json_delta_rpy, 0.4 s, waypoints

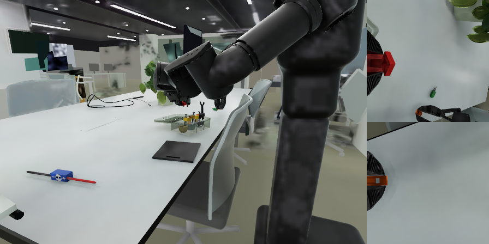R 354 -350 45, -1 19 -98, 93 -37 -8, 14. L 482 -109 106, 10 -86 -49, -97 -19 14, 24. Camera 89 833 297, 38 -89 -28, -92 -39 -1

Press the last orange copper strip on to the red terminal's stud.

{"right": {"position": {"x": 34.9, "y": 74.5, "z": 30.4}, "rotation": {"roll": 19.1, "pitch": -0.5, "yaw": 4.9}, "grip": 0.01}, "left": {"position": {"x": -40.8, "y": 48.4, "z": 15.8}, "rotation": {"roll": -15.2, "pitch": 4.0, "yaw": -5.0}, "grip": 0.13}}
